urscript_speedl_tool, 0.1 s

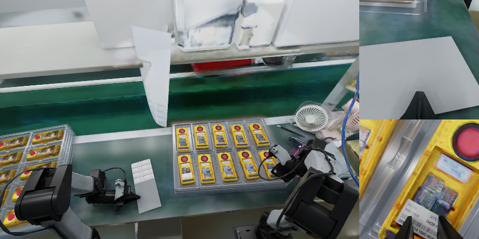R 389 775 363, -22 92 33, 82 0 57, 23. L -212 833 277, 89 44 11, 13 -3 -99, 0. Camera 847, -3 76 65, 100 3 0

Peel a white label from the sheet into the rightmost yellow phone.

speedl(in_tool([0.005, 0.004, -0.021, 0.00, 0.00, 0.00]), a=5) # right
rq_move(196) # right
speedl(in_tool([0.000, 0.000, 0.000, 0.00, 0.00, 0.00]), a=5) # left
rq_move(255) # left
